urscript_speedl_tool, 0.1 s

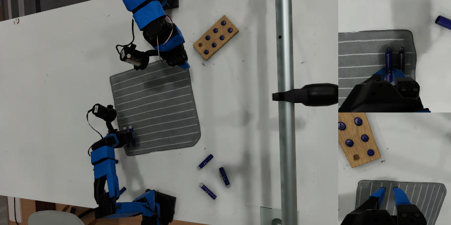R -162 581 85, 14 95 -29, 37 -32 -87, 14. L -375 649 -122, -1 100 2, -98 -1 -18, 12. Camera 665, -34 94 -7, 94 34 0

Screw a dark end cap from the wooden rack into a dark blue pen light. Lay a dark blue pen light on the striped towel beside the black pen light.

speedl(in_tool([0.000, 0.013, -0.009, 0.00, 0.01, -0.03]), a=5) # right
rq_move(223) # right
speedl(in_tool([-0.010, -0.005, -0.021, 0.00, 0.00, 0.04]), a=5) # left
rq_move(255) # left
